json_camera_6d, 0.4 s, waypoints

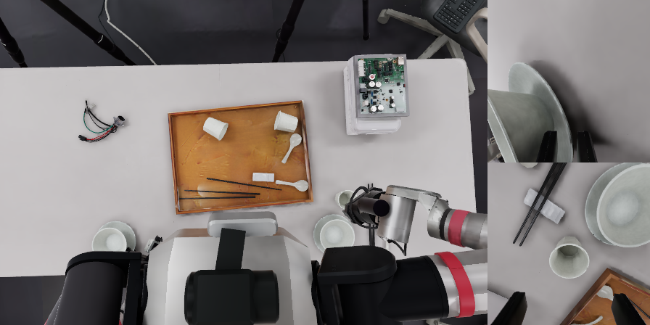R 343 122 946, 0 5 100, -83 56 -3, 79. L -382 309 1070, -53 -38 75, 58 48 66, 15. Camera 1106, 0 -5 -100
{"right": {"position": [0.343, 0.122, 0.946], "rotation": [0.560, 0.827, -0.041, -0.828, 0.560, -0.026], "gripper": 0.079}, "left": {"position": [-0.382, 0.309, 1.070], "rotation": [0.614, -0.788, 0.035, 0.581, 0.482, 0.656], "gripper": 0.015}}

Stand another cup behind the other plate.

{"right": {"position": [0.343, 0.122, 0.946], "rotation": [0.561, 0.827, -0.041, -0.828, 0.560, -0.026], "gripper": 0.080}, "left": {"position": [-0.363, 0.321, 1.034], "rotation": [0.613, -0.789, 0.037, 0.581, 0.482, 0.656], "gripper": 0.013}}
